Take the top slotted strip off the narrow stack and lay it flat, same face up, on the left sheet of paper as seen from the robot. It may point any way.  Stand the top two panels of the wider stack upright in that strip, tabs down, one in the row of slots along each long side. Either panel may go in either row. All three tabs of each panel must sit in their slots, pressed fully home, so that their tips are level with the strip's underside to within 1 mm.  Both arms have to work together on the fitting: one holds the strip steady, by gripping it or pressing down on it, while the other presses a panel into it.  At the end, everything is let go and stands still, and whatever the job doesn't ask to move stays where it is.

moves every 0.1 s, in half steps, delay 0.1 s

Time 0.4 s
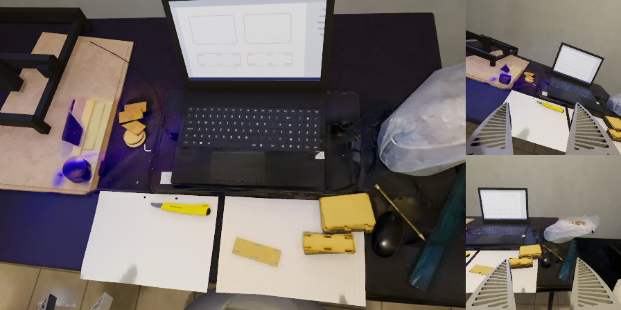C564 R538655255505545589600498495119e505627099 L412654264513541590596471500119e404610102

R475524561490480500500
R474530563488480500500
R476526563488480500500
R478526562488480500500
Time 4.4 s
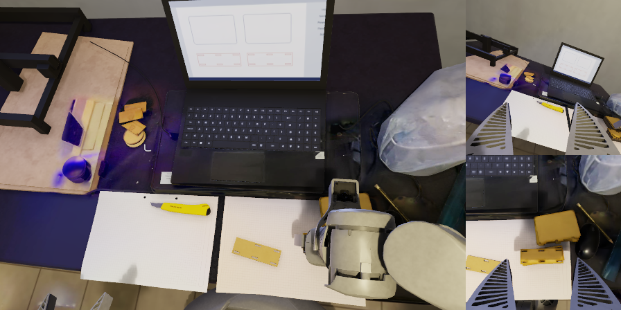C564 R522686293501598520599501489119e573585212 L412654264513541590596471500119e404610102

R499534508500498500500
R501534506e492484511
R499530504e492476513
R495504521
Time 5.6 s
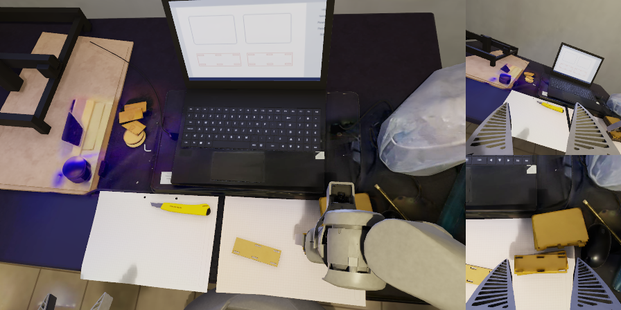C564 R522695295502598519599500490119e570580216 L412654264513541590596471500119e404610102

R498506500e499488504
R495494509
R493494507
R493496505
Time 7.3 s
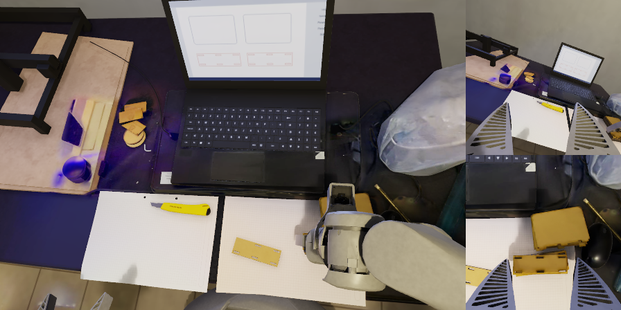C564 R522697295501598520599501490115e570579217 L412654264513541590596471500119e404610102

R500498500500498500490
R500498502500498498490
R500498502500498498490
R502498502500500500490
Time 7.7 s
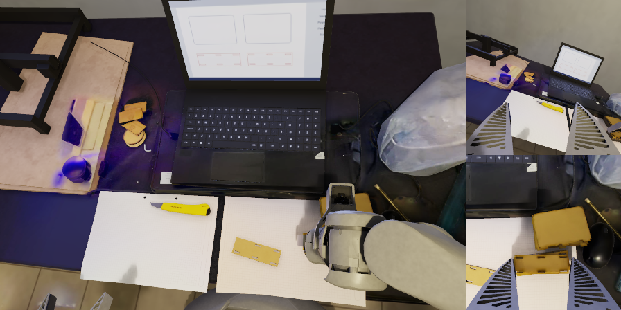C564 R521696295501598519600501490101e570579217 L412654264513541590596471500119e404610102

R502498500500500500490
R502500500500500500490
R500500500500498500495
R500498500500498498495
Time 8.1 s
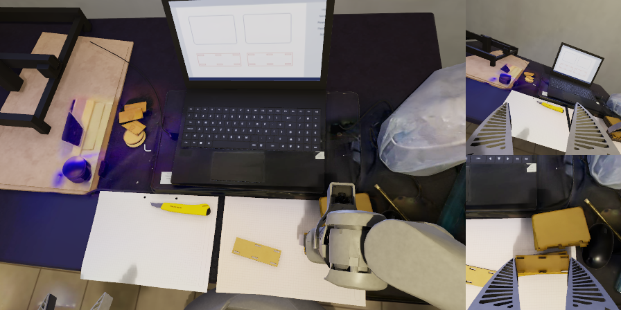C564 R522696295501598519599501490098e570579217 L412654264513541590596471500119e404610102

R500498500500500498495
R502500500500500498505
hold
hold
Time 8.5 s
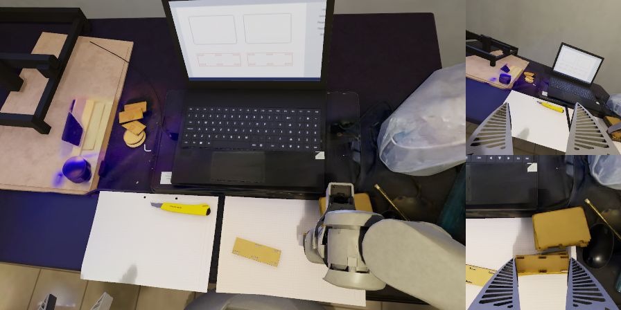C564 R521696295501598519600501490098e570579217 L412654264513541590596471500119e403610102

R502496500 L498508502502506502460
R502494500 L499514506503510504460
R500480500 L500526512505520507460e422518519
R498468498 L501536516508528509476e397522529
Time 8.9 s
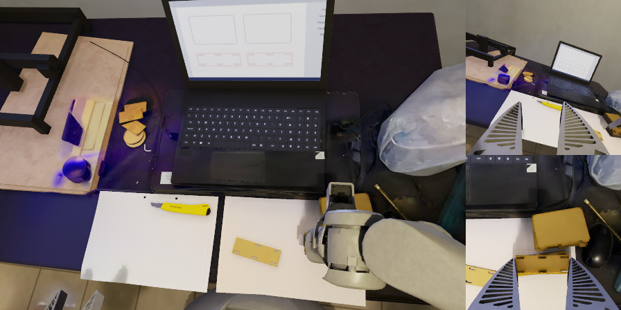C564 R522694295501598519599501490098e569577217 L410658265520540589596474490060e396613105

R473464498500492500500e493464507 L503544520508534511484
R451464496500484500500e483460517 L503542520510534511500
R433478497500478500500 L501534520510528511500
R424492496500478500500 L499528516508522509500
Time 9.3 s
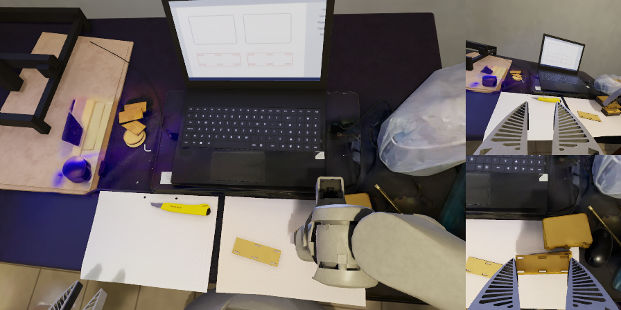C564 R512689295499598520600501499098e566573220 L411666268536537586593482469050e382617111

R420500495500478500500 L498526514505520507500
R449502496500484500500 L498516511505514505500
R451506496498484500500 L498516511505514505500
R437506498500480500500e460496527 L498522511505518507500
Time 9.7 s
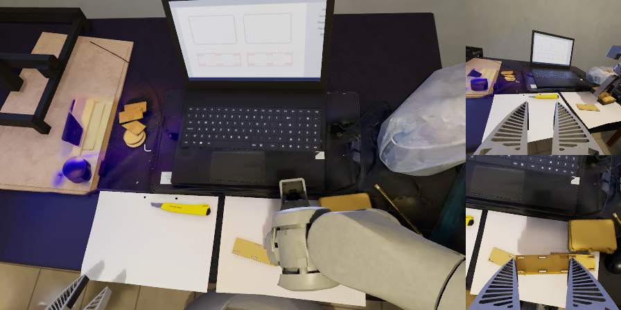C564 R502688295497598520600501509098e561572224 L410669270543536583590486459050e375620116

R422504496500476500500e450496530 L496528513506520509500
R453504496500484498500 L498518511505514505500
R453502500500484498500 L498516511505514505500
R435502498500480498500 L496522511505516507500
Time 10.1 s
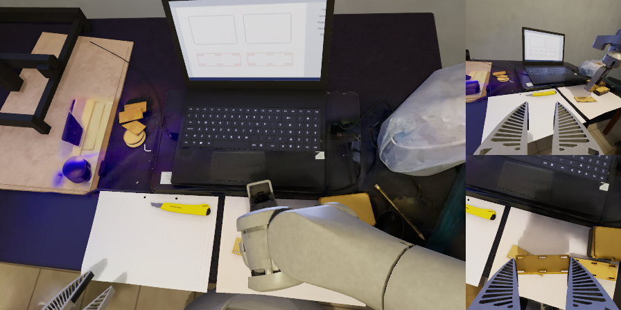C564 R489689295495598519598501521098e554572228 L410674271551536578585491449050e369622123

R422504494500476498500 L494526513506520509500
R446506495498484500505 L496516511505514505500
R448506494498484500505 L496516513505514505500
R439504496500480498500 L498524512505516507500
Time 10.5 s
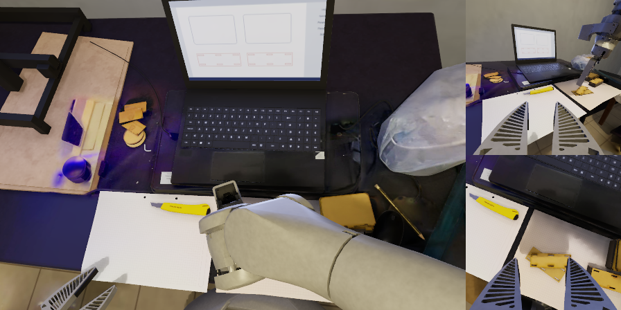C564 R477689295493598519595501532086e547573232 L410678273558536573580496440050e365624128

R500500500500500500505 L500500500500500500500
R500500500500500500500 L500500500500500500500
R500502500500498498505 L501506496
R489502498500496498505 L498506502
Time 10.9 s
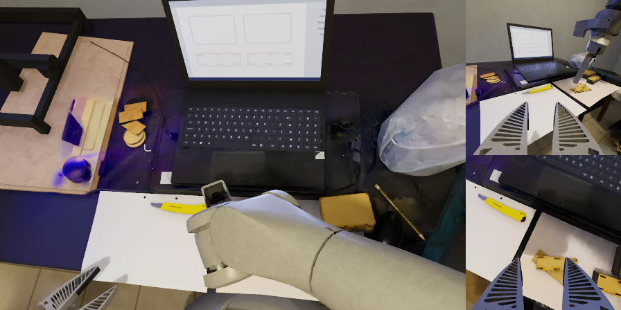C564 R473688295492598519594501535078e544573233 L409680274559536572578497437050e364625131

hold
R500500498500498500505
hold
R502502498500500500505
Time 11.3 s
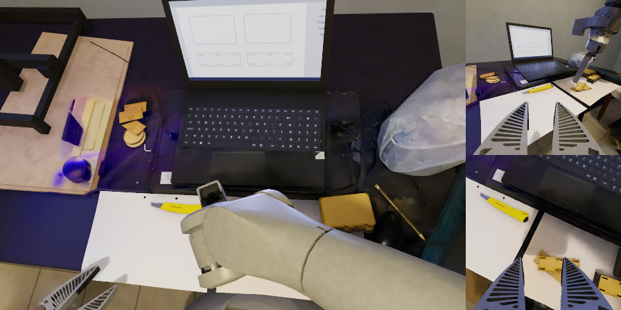C564 R473688295492598519594501535071e543573233 L409680274559536572578498437050e363625131

R500502498500500500505
hold
R500500498500498500505
hold
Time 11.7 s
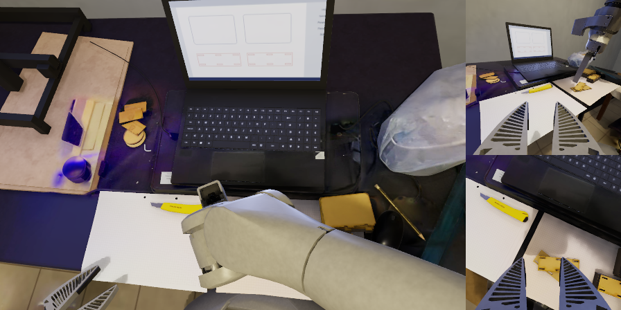C564 R473688295492598519594501535063e543573233 L409680274559536572578498437050e363625131

R500502498500498500505
R500502498500498500505
hold
R499502496500500500505
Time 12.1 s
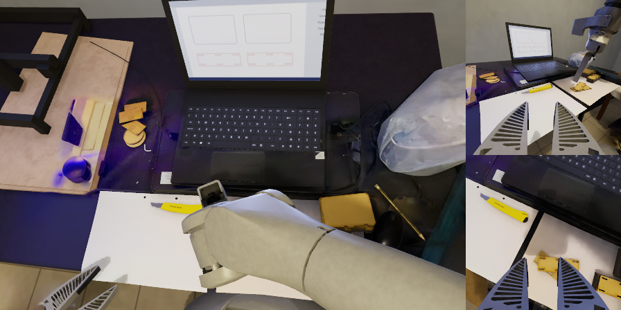C564 R473688295492598519594501535055e543573233 L409680274559536572578498437050e363625131

hold
R500500498500500500505
R502500500500500500505
hold
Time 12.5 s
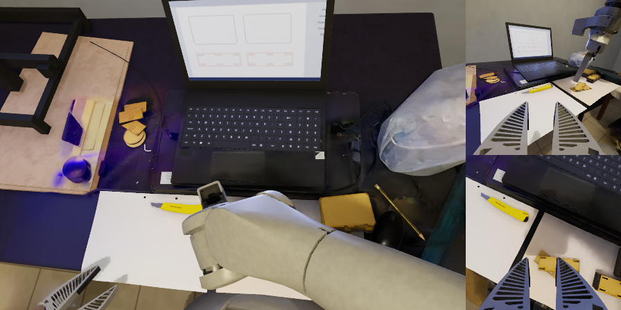C564 R473688295492598519594501535048e543573233 L409680274559536572578498437050e363625131

R500500498500500500505
hold
R500500500500500500505
R500500500500500500505
